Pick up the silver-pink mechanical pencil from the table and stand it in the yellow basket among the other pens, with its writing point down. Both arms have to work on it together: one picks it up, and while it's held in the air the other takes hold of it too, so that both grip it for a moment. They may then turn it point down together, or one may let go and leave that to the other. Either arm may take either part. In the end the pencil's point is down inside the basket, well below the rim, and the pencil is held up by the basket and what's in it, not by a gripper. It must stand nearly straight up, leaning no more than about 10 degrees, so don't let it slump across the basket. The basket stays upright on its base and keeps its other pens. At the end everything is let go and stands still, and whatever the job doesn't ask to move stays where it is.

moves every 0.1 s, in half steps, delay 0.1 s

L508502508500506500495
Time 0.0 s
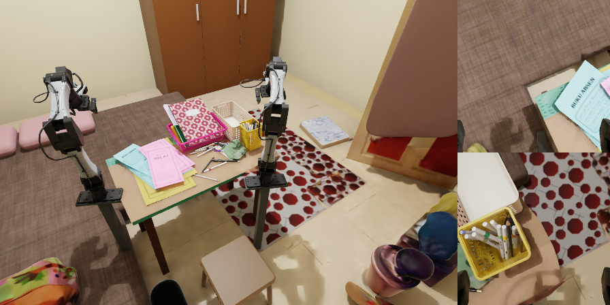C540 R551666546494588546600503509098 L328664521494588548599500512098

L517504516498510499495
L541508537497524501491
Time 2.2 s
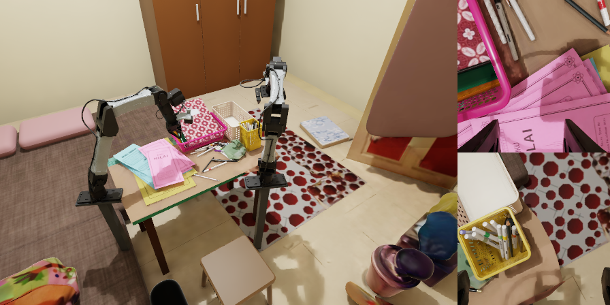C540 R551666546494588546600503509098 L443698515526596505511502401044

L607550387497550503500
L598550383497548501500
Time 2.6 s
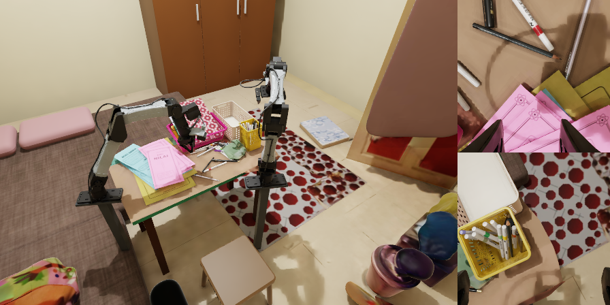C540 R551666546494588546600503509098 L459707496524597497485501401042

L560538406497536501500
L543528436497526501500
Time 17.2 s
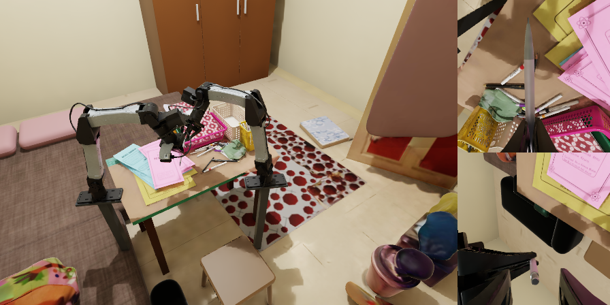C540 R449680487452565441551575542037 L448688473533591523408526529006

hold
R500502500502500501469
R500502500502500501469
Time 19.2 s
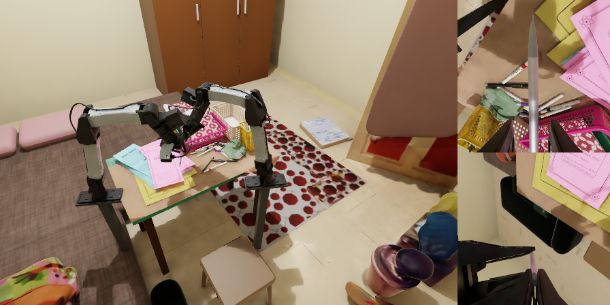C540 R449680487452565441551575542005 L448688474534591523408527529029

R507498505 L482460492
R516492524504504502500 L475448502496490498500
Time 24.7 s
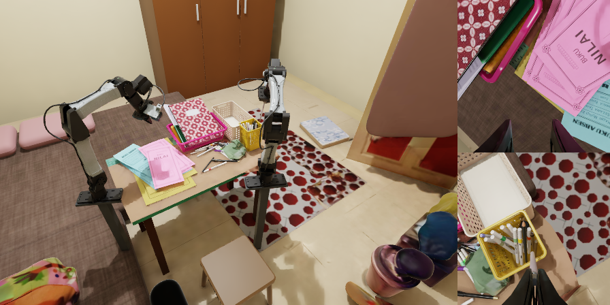C540 R546664541490583556600509504005 L407676523522591535464541416029

R499554502499506493500
R497560507498504495500
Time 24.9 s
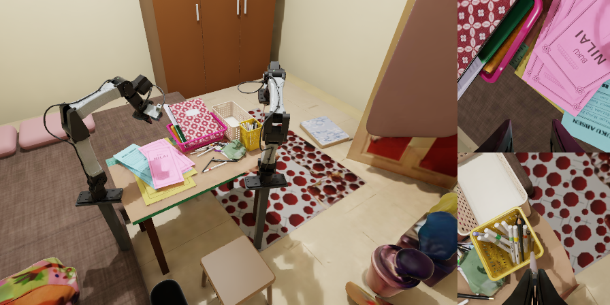C540 R547669541493584554600506503005 L407676523522591535464541416029

R497570512497504497500
R499572517497504497500
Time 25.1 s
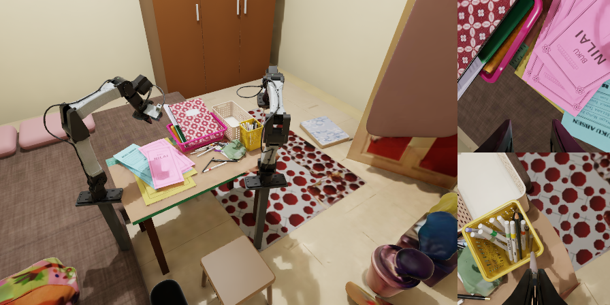C540 R546674541494585552600506503005 L407676523522591535464541416029

R497576518498502499500
R496574515498502499500
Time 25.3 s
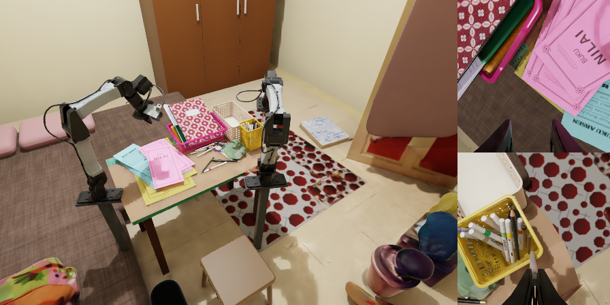C540 R546682542495587550600505502005 L407676523522591535464541416029

R495548511
R495540511500502500500
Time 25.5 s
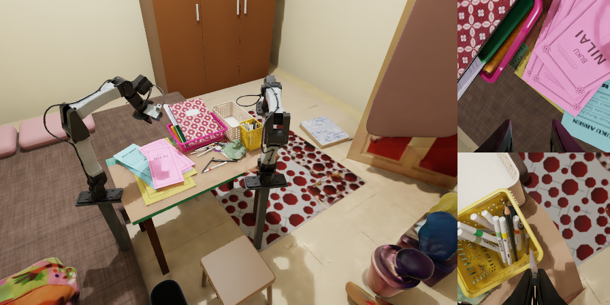C540 R546688543495587548600505502005 L407676523522591535464541416029

R496536509
R495540507
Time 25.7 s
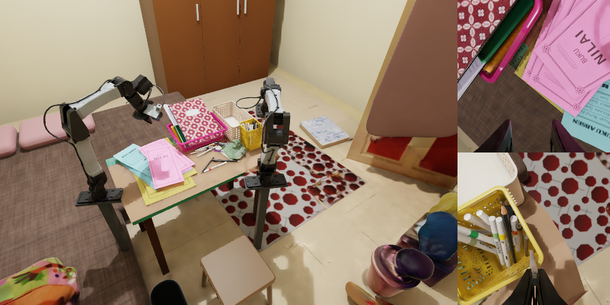C540 R547691544495587548600504501005 L407676523522591535464541416029

R494538504500500500500
R493528506
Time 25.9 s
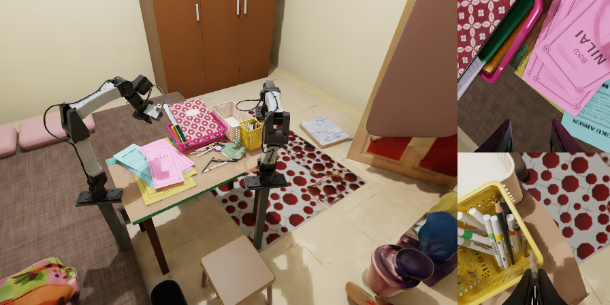C540 R547695544495588547600504501005 L407676523522591535464541416029

R494522504
R495520502
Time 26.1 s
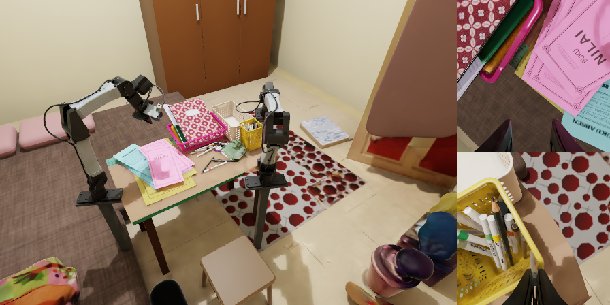C540 R546697544496588547600504502005 L407676523522591535464541416029

R496518500
R496516500
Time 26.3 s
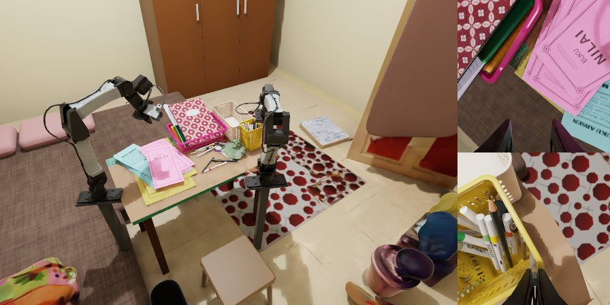C540 R546699544496588547600504502005 L407676523522591535464541416029

R494514499
R494512498
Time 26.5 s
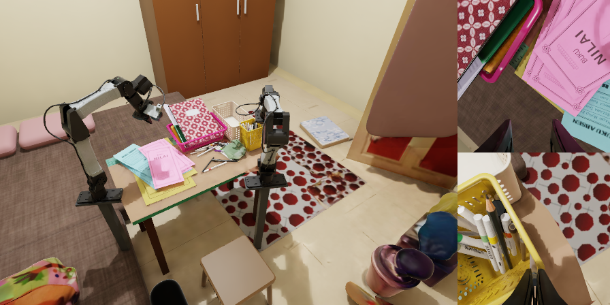C540 R546700544496588548600504502005 L407676523522591535464541416029

R494510498
R494506498
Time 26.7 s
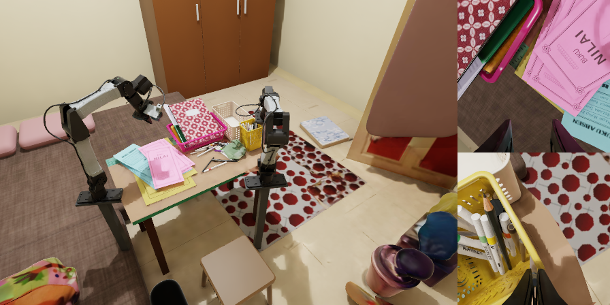C540 R546701544496588548600504502005 L407676523522591535464541416029

R494502498
R494500498
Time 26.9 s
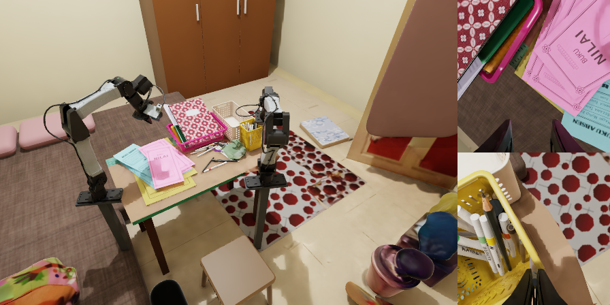C540 R546701544496588548600504502005 L407676523522591535464541416029

R495502496
R495502496
R495502496
R495502496
R495502496
R494500498
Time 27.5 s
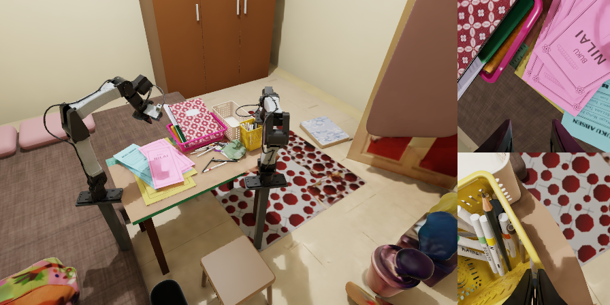C540 R546701544496587548600504502005 L407676523522591535464541416029

R496500498
hold
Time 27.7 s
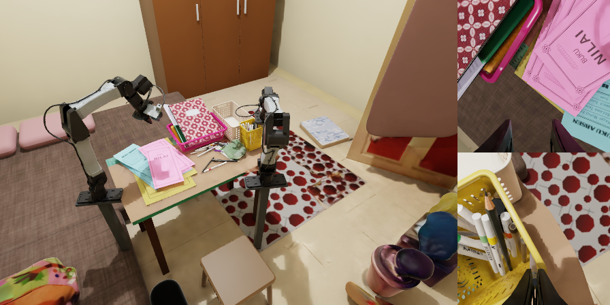C540 R546701544495587549600504502005 L407676523522591535464541416029

hold
hold
R498500499497500501514
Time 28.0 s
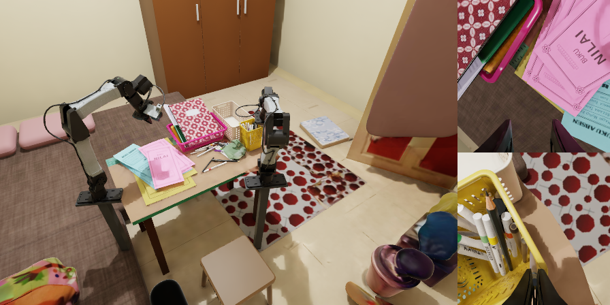C540 R546701544495587549600504502005 L407676523522591535464541416029

R499500497497500501507
R498500499
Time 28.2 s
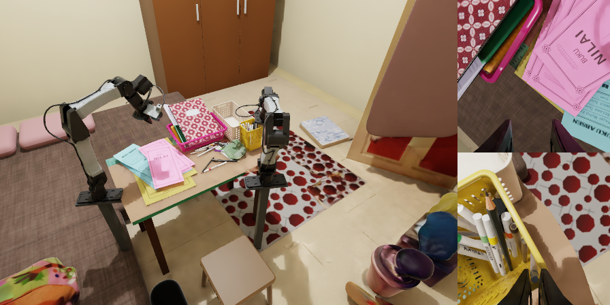C540 R546701544495587549600504502016 L407676523522591535464541416029

hold
hold
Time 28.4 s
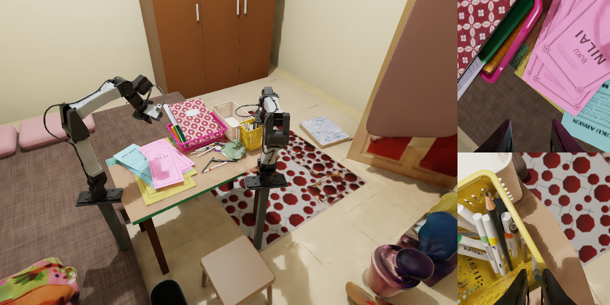C540 R546701544495587549600504502013 L407676523522591535464541416029

hold
hold
R500500500497500501512
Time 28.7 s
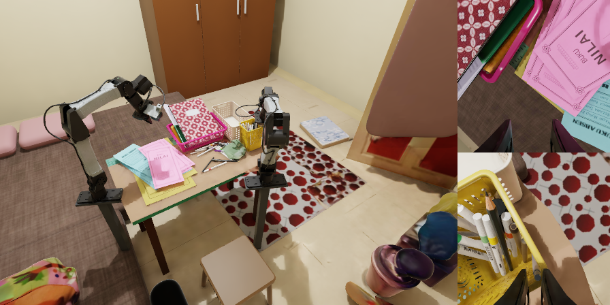C540 R546701544495587549600505501013 L407676523522591535464541416029

R501500498497500501512
R501498498500500500507
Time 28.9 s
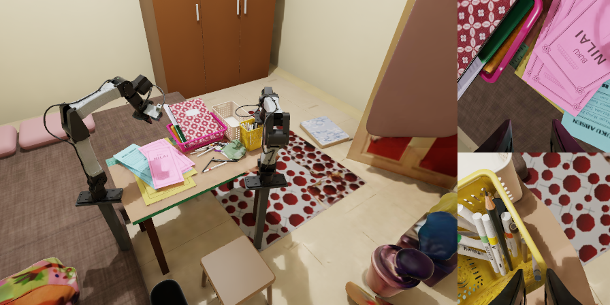C540 R546701544495588548600505501021 L407676523522591535464541416029

hold
hold
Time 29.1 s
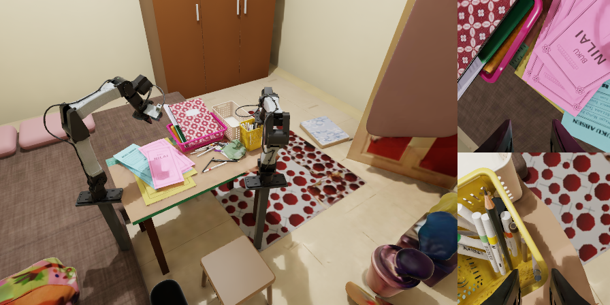C540 R546701544495588548600505501024 L407676523522591535464541416029

hold
R501488498500500500516
R500480496500500500516
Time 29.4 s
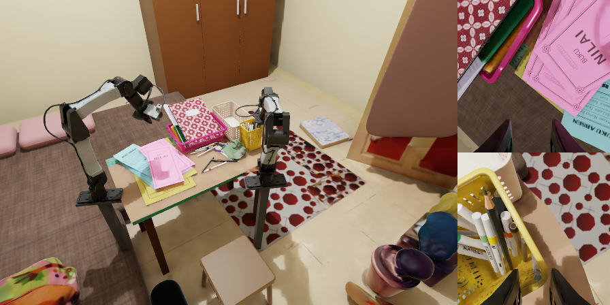C540 R546701544495588548600505501027 L407676523522591535464541416029

R501458494500500500509
R501438492
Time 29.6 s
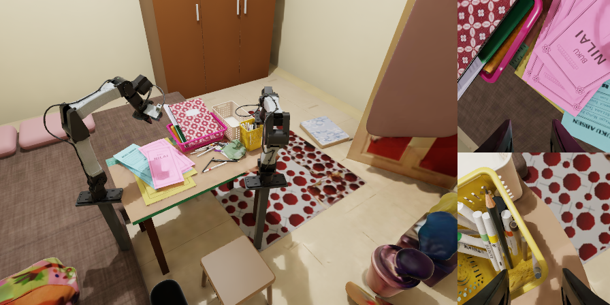C540 R546699544495588548600505501040 L407676523522591535464541416029

R502418486
R502410475
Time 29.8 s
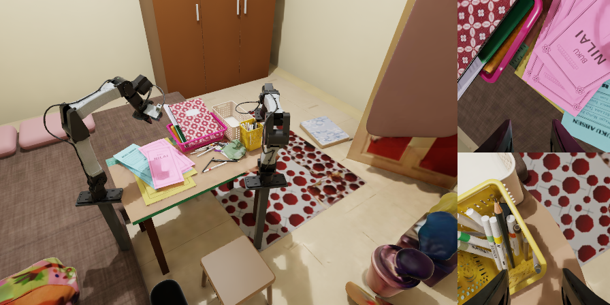C540 R546692544495586550600504502040 L407676523522591535464541416029

R503420468
R503434467491500501500
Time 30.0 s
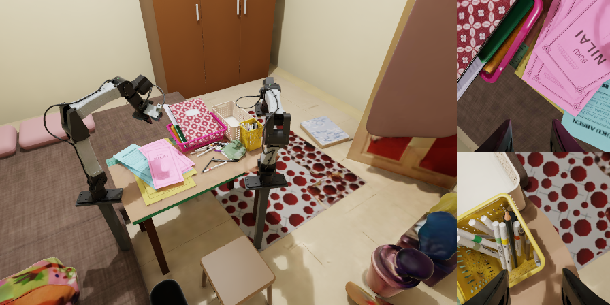C540 R546683543495585552600504502040 L407676523522591535464541416029

R503462468487500499500
R502480475487500501500
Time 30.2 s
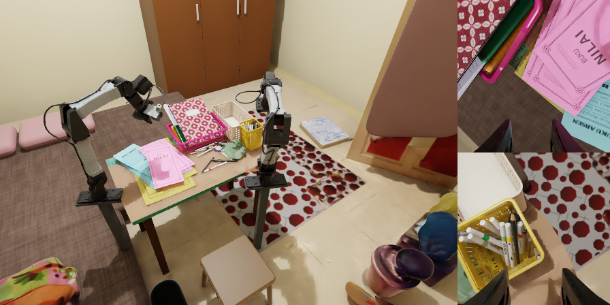C540 R546679542495585552600504502040 L407676523522591535464541416029

R502496481489500500500
R503502488491500501500
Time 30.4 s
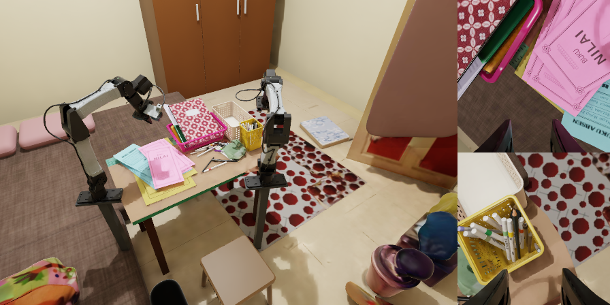C540 R546677540495587550600504502040 L407676523522591535464541416029

R503504493
R503500497
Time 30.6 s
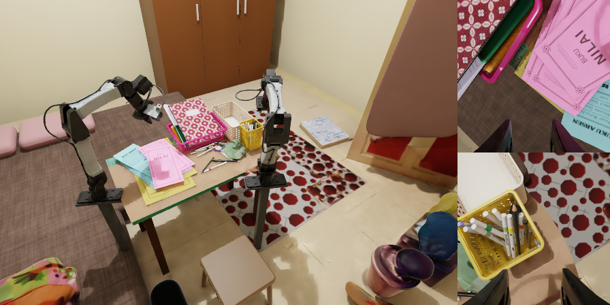C540 R546677540495587548600505501040 L407676523522591535464541416029

hold
hold
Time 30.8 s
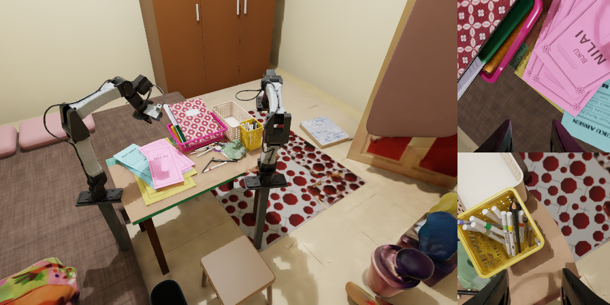C540 R546677539495588548600505501040 L407676523522591535464541416029

hold
hold
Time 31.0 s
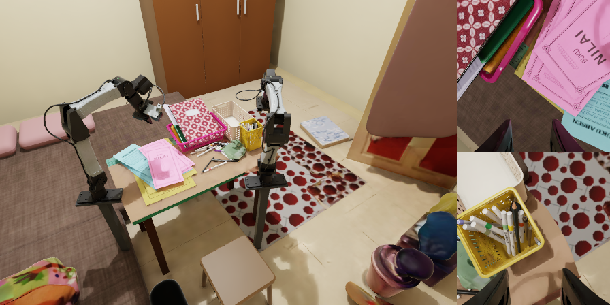C540 R546677539495588548600505501040 L407676523522591535464541416029

hold
hold
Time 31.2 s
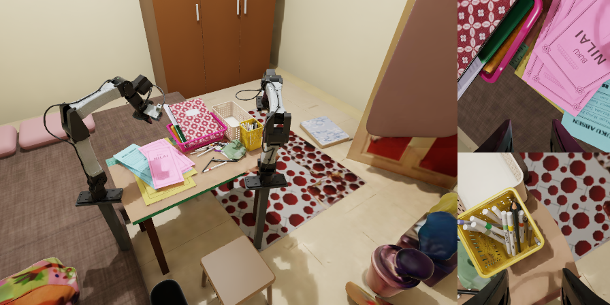C540 R546677539495588548600505502040 L407676523522591535464541416029

hold
hold
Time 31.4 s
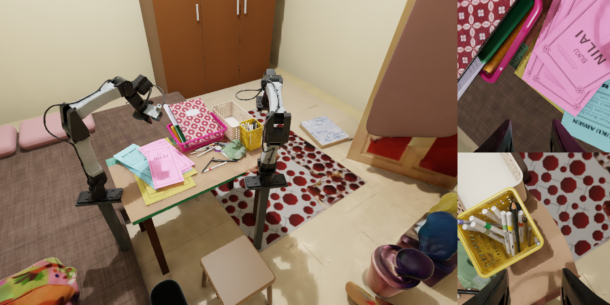C540 R546677539495588548600504502040 L407676523522591535464541416029

hold
hold
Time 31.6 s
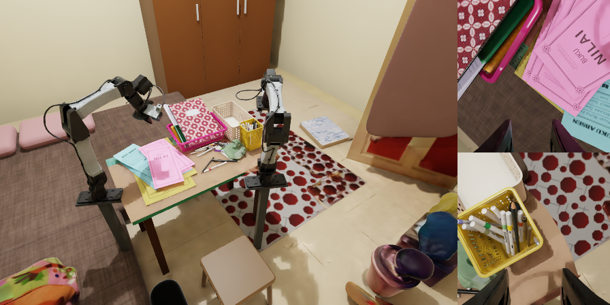C540 R546677539495588547600504502040 L407676523522591535464541416029

hold
hold
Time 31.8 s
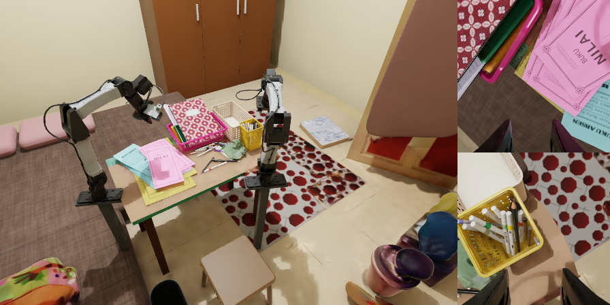C540 R546677539495588547600504502040 L407676523522591535464541416029

hold
hold
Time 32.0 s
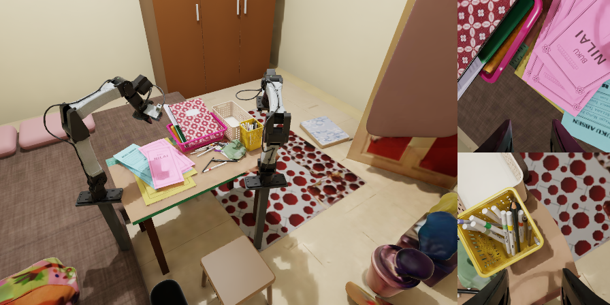C540 R546677539495588547600505502040 L407676523522591535464541416029

hold
hold
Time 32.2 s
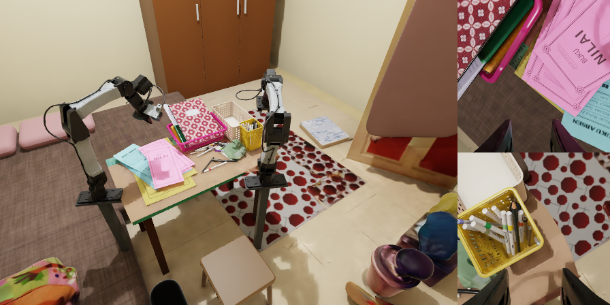C540 R546677539495588547600505502040 L407676523522591535464541416029

hold
hold
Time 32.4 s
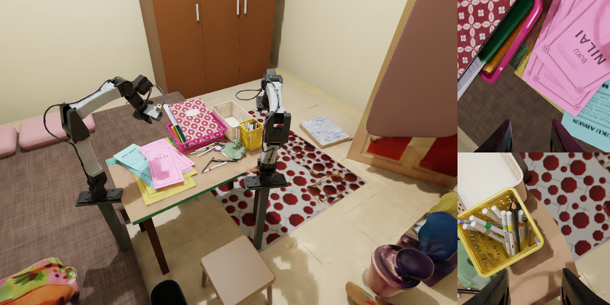C540 R546677539495588547600505502040 L407676523522591535464541416029

hold
hold
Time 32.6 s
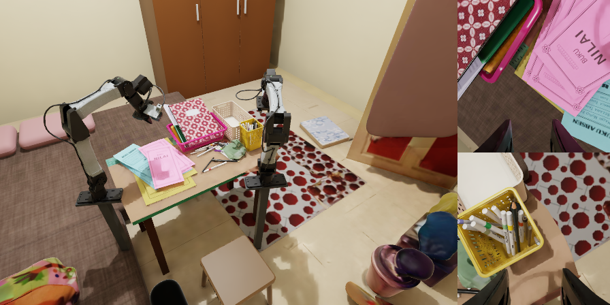C540 R546677539495588547600505502040 L407676523522591535464541416029

done
